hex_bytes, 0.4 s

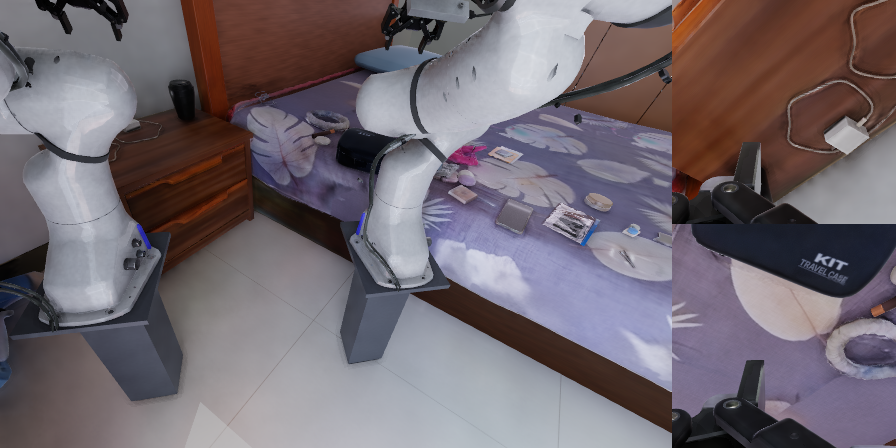R 199 160 938, -5 90 43, -100 0 -10, 89. L -508 186 787, -13 93 33, -97 -6 -21, 89. Camera 895, 8 64 77, 99 -12 0

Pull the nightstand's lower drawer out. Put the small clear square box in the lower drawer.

85A6A28FB86F87F90F00C8536CDA0A6CB96F85A004
